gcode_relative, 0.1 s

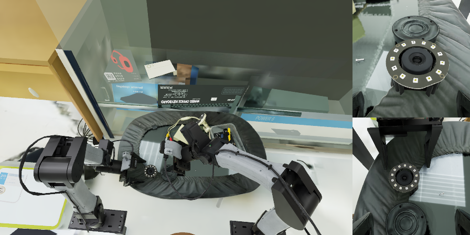R 216 57 133, -3 71 -70, 100 6 1, 75. L 204 172 24, 8 -91 -41, -100 -10 2, 87. Camera -86 14 893, 56 3 -83, 8 -100 2

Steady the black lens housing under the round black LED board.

T1 G91 G1 X0.3 Y-2.4 Z1.1 A0.1 B0.1 C-0.2 S76.1
T2 G91 G1 X0.5 Y3.4 Z5.3 A0.0 B-0.3 C0.1 S88.0
